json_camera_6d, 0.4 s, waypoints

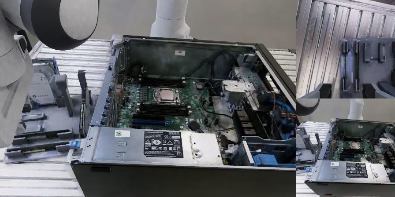R -252 36 399, -6 71 71, -20 -70 68, 40. Camera 458, 6 -71 -70
{"arm": {"position": [-0.252, 0.036, 0.399], "rotation": [-0.977, 0.101, -0.186, -0.203, -0.701, 0.684], "gripper": 0.040}}

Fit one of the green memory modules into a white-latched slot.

{"arm": {"position": [-0.263, 0.090, 0.440], "rotation": [-0.977, 0.102, -0.186, -0.204, -0.694, 0.691], "gripper": 0.024}}
